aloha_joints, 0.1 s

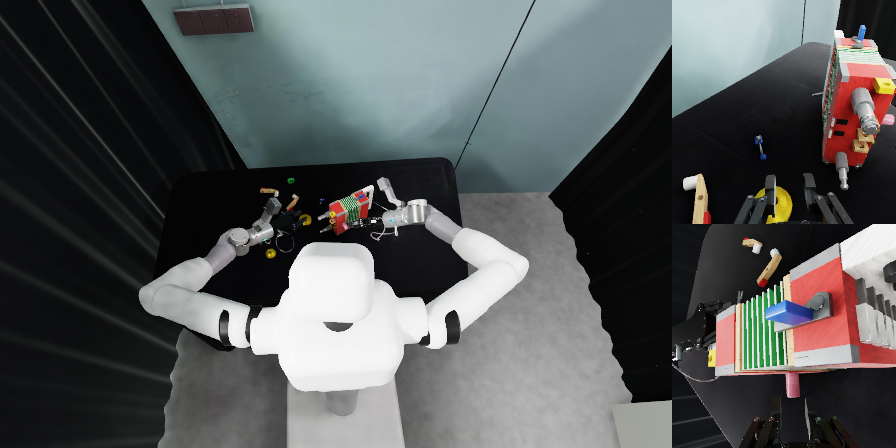R joints 66 54 -88 -89 117 36 8, 446 -63 108, 16 77 -62, 33 -63 -70, 22. L joints -53 57 84 -87 -62 -10 -18, 493 137 89, 58 -74 -35, -78 -63 4, 29. Camera -193 4 1278, 48 0 -88, 0 -100 0
[-0.917, 1.000, 1.469, -1.519, -1.079, -0.183, -0.322, 0.40, 1.153, 0.940, -1.535, -1.551, 2.041, 0.628, 0.141, 0.30]

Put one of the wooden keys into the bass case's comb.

[-0.980, 1.008, 1.456, -1.499, -1.105, -0.045, -0.321, 0.39, 1.154, 0.940, -1.535, -1.551, 2.041, 0.628, 0.141, 0.30]
